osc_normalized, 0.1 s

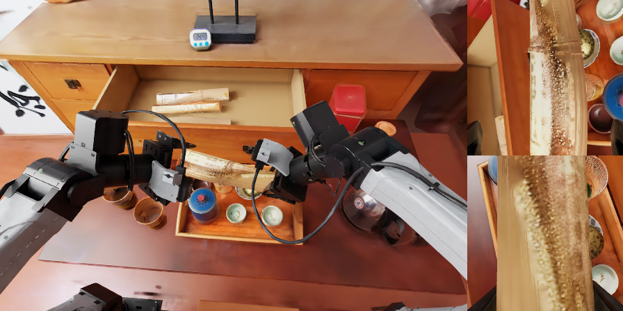R 277 -53 197, 15 55 -83, 97 -26 0, 53. L 282 134 250, 47 -63 -61, -68 18 -71, 91. Camera 13 -1 698, 56 6 -83, 6 -100 -3

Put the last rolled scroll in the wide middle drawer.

[0.000, 0.000, 0.000, 0.000, 0.000, 0.000, 0.12, 0.000, 0.000, 0.000, 0.000, 0.000, 0.000, -0.87]
